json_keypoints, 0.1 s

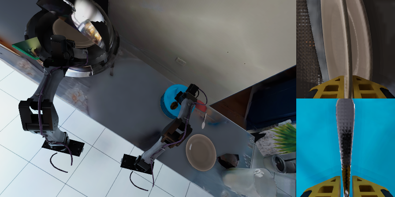R 493 -403 103, 40 -19 -90, -49 -87 -3, 9. L 507 358 262, 89 17 -43, -42 -8 -90, 4. Camera -4 0 988, 42 -17 -89, 23 -93 28
{"right": {"points": [445.4, -379.9, 210.4, 500.4, -390.4, 103.3, 486.4, -415.3, 102.4]}, "left": {"points": [401.0, 338.0, 314.0, 502.2, 357.4, 251.3, 512.5, 359.4, 273.2]}}

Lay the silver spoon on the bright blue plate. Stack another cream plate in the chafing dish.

{"right": {"points": [443.1, -378.7, 214.1, 504.0, -374.6, 106.6, 474.6, -426.5, 104.6]}, "left": {"points": [400.1, 338.6, 311.9, 496.2, 356.5, 239.8, 513.3, 359.9, 273.4]}}
